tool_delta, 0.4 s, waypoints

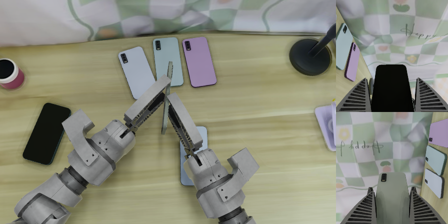R 26 624 221, -46 -6 88, -4 100 4, 70. L 5 620 255, 67 -1 74, 4 -100 -5, 94. Camera 773, 3 95 32, 100 -3 0

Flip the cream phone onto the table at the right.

R500500500500500500484 L497500502500500500460
